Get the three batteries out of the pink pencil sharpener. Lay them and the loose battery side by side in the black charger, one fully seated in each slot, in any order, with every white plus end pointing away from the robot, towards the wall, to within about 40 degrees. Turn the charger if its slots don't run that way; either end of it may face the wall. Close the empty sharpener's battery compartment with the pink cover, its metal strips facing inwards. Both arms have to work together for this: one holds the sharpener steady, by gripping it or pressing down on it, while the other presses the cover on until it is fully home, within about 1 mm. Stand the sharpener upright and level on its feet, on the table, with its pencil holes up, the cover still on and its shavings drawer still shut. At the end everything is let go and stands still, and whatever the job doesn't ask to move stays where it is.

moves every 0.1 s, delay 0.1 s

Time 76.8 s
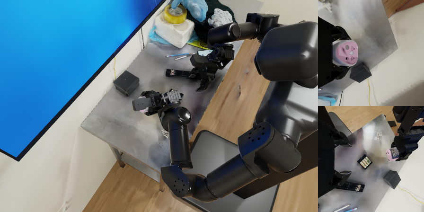C560 R541737412452586487473499596080e628695463 L479742389439573531491455589077e528709288

L492500501479514537490
L491502500479513537490
L491502500480513537490e504503499
L494516500485510526490e510510500
L497530498491505516490
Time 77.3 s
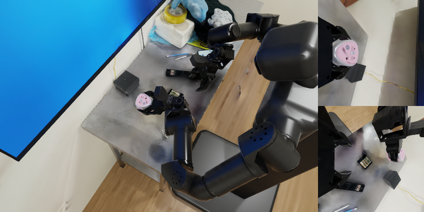C560 R541737412452586487473499596080e628695463 L474742390410531531530494595077e527709289

L499532498495502507490
L501531498
L500519499
L501514499
L500507500500500500526
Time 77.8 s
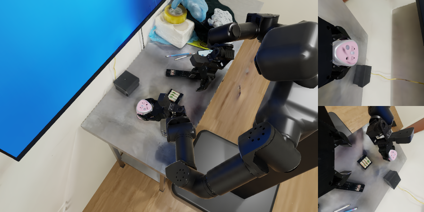C560 R541737412452586487473499596080e628695463 L474753390409527531532500595077e531713291

L500503500500500500526
L500501499500500500521
L501501499500500500507
hold
hold
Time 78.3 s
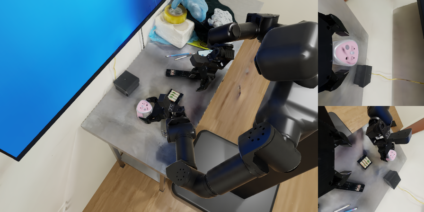C560 R541737412452586487473499596080e628695463 L474754390409527531532500595102e531713291

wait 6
L505494498
L511489496
L519481495499501498500
L524476494498501495500
L527466494497502490500
L528460493496502486500e494488482
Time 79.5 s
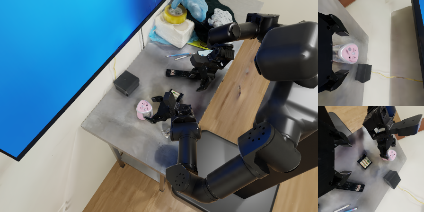C560 R541737412452586487473499596080e628695463 L484746386412537530533501595102e530710286

L519463496498502490500e498494488
L513475498500501494500
L506490497
L501495500
hold
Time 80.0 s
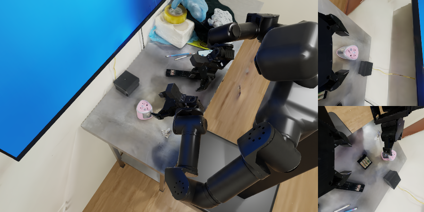C560 R541737412452586487473499596080e628695463 L490735385417547531534500594102e528707282

hold
hold
hold
hold
hold
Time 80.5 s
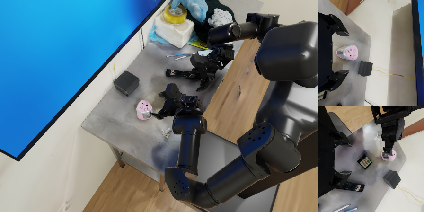C560 R541737412452586487473499596080e628695463 L490735385417547530534500594102e528707282

hold
hold
hold
hold
hold
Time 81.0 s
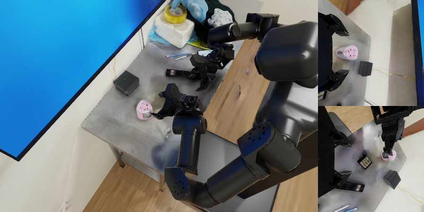C560 R541737412452586487473499596080e628695463 L490735385417547530534500594102e528707282

hold
hold
hold
hold
hold
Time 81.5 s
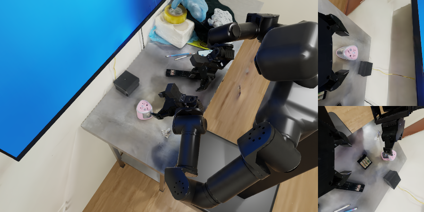C560 R541737412452586487473499596080e628695463 L490735385417547530534500594102e528707282

done
